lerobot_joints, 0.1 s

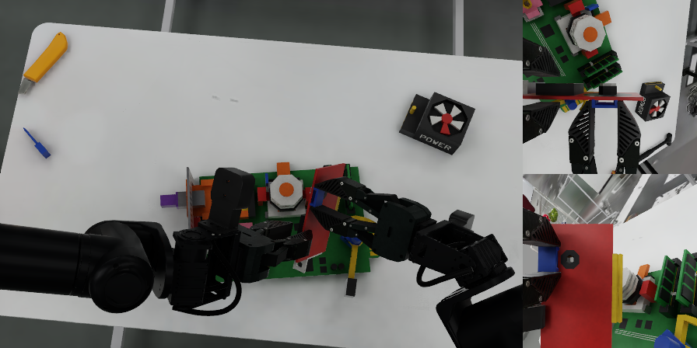R joints 4 -33 20 -112 -162 5 -42, 406 -30 201, 39 81 -44, -83 10 -55, 30. L joints -76 52 -120 -126 108 -5 32, 351 7 164, 40 -57 -72, -38 -82 44, 31. Camera 128 38 1158, 31 3 -95, 10 -99 0
{"right_j1.pos": 3.5, "right_j2.pos": -32.6, "right_j3.pos": 20.3, "right_j4.pos": -111.6, "right_j5.pos": -162.5, "right_j6.pos": 4.8, "right_j7.pos": -42.2, "right_grip.pos": 29, "left_j1.pos": -75.7, "left_j2.pos": 52.5, "left_j3.pos": -120.0, "left_j4.pos": -126.4, "left_j5.pos": 107.7, "left_j6.pos": -5.3, "left_j7.pos": 32.1, "left_grip.pos": 30}

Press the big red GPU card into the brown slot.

{"right_j1.pos": 3.6, "right_j2.pos": -32.5, "right_j3.pos": 20.3, "right_j4.pos": -111.6, "right_j5.pos": -162.5, "right_j6.pos": 4.8, "right_j7.pos": -42.2, "right_grip.pos": 18, "left_j1.pos": -74.3, "left_j2.pos": 49.8, "left_j3.pos": -119.7, "left_j4.pos": -123.5, "left_j5.pos": 107.9, "left_j6.pos": -6.2, "left_j7.pos": 31.4, "left_grip.pos": 30}
